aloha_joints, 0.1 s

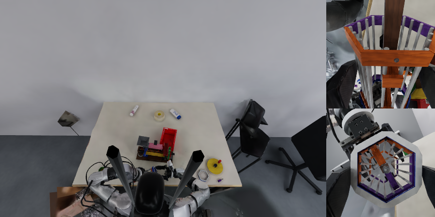R joints -51 -54 76 4 91 -18 63, 201 5 122, -9 97 21, 85 19 -50, 72. L joints -93 83 -67 -45 71 -63 -7, 177 76 109, 15 -42 -90, 93 36 -1, 67. Camera -49 -47 1061, 65 3 -76, 6 -100 1
[-1.616, 1.453, -1.166, -0.794, 1.238, -1.093, -0.124, 0.81, -0.883, -0.935, 1.334, 0.067, 1.584, -0.311, 1.101, 0.88]

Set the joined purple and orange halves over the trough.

[-1.616, 1.453, -1.166, -0.794, 1.238, -1.093, -0.124, 0.33, -0.875, -0.921, 1.339, 0.059, 1.576, -0.320, 1.085, 0.38]
